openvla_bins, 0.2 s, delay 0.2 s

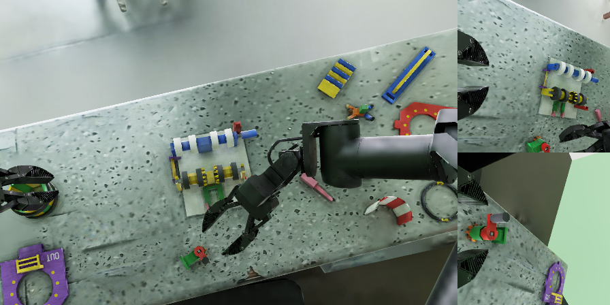R -25 188 918, -63 71 32, -68 -70 22, 58. L -352 67 827, 52 4 85, 41 86 -29, 26. Camera 1018, 0 -31 -95

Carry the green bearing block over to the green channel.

129 129 134 124 127 134 98 128 128 128 128 128 128 66
